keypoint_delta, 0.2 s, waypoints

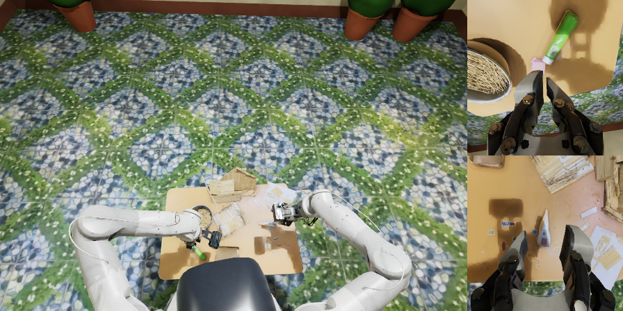R 207 1153 327, -68 73 -2, -7 -4 100, 44. L -154 1195 227, -1 100 -6, -26 -6 -96, 2. Camera 1275, 2 87 49, 100 -2 0

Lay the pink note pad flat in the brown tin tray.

R500500500500500505500500496 L500500501501499503499499494
